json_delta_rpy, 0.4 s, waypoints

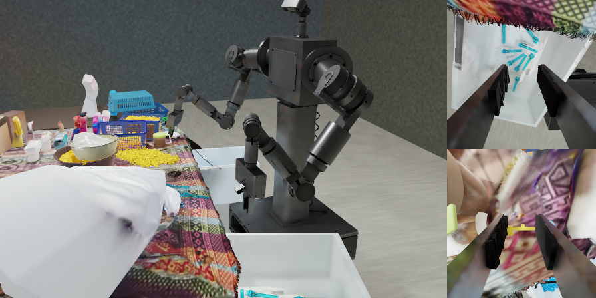R 453 -639 44, 26 -16 -95, -54 -84 0, 29. L 422 526 128, 2 -2 -100, 1 -100 2, 31. Camera 935 1679 815, -32 -88 -34, -94 34 0

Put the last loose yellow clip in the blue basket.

{"right": {"position": {"x": -7.6, "y": 3.5, "z": 30.5}, "rotation": {"roll": -0.3, "pitch": -0.1, "yaw": 0.1}, "grip": 0.27}, "left": {"position": {"x": 0.1, "y": 0.0, "z": 0.1}, "grip": 0.32}}
